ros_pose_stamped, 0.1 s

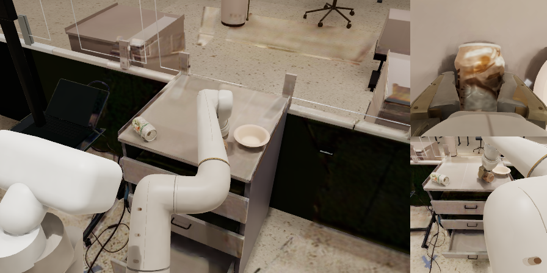R 801 -65 798, 38 12 -92, 62 -77 16, 59. Camera -232 -425 1678, 73 29 -62, 38 -93 2
pose: {position: {x: 0.8011, y: -0.0649, z: 0.7978}, orientation: {x: 0.918, y: 0.340, z: 0.206, w: 0.010}}
gripper: {position: 0.0586}

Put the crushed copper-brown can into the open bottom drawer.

pose: {position: {x: 0.7989, y: -0.0647, z: 0.8054}, orientation: {x: 0.918, y: 0.340, z: 0.205, w: 0.010}}
gripper: {position: 0.0498}
